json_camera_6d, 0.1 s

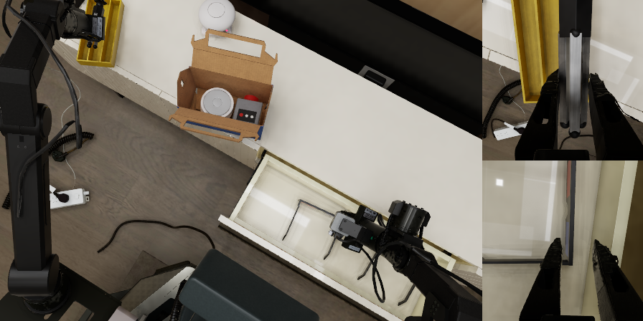R 248 146 887, -43 -22 88, 42 -91 -2, 27. L -351 -313 839, 2 -25 97, 99 13 1, 24. Camera 869, 0 -18 -98
{"right": {"position": [0.248, 0.146, 0.887], "rotation": [-0.801, -0.358, -0.480, 0.418, -0.908, -0.019], "gripper": 0.027}, "left": {"position": [-0.351, -0.313, 0.839], "rotation": [0.132, -0.958, -0.253, 0.991, 0.133, 0.014], "gripper": 0.024}}

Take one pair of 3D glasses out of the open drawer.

{"right": {"position": [0.249, 0.147, 0.889], "rotation": [-0.800, -0.360, -0.480, 0.419, -0.908, -0.019], "gripper": 0.026}, "left": {"position": [-0.360, -0.320, 0.845], "rotation": [0.136, -0.956, -0.259, 0.991, 0.129, 0.043], "gripper": 0.010}}
